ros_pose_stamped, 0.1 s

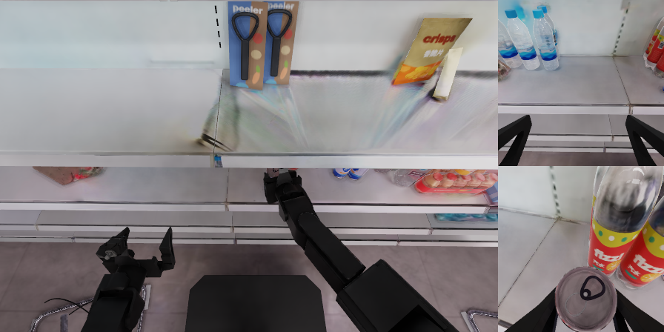R 544 -51 112, 85 23 -48, 26 -97 0, 50. L 347 265 187, 94 1 -35, 1 -100 -1, 99. Base. Camera 218 23 717, 51 0 -86, 0 -100 0
right_pose: {position: {x: 0.5442, y: -0.0513, z: 0.1118}, orientation: {x: -0.852, y: -0.113, z: -0.507, w: 0.068}}
right_gripper: {position: 0.0502}
left_pose: {position: {x: 0.3466, y: 0.2652, z: 0.1866}, orientation: {x: -0.822, y: 0.000, z: -0.570, w: 0.006}}
left_gripper: {position: 0.0991}
base: {forward: 0.0000, left: 0.0000, turn_left: 0.000}

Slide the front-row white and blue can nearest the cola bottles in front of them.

right_pose: {position: {x: 0.5458, y: -0.0396, z: 0.1118}, orientation: {x: -0.850, y: -0.132, z: -0.504, w: 0.079}}
right_gripper: {position: 0.0299}
left_pose: {position: {x: 0.3467, y: 0.2651, z: 0.1865}, orientation: {x: -0.822, y: 0.001, z: -0.569, w: 0.006}}
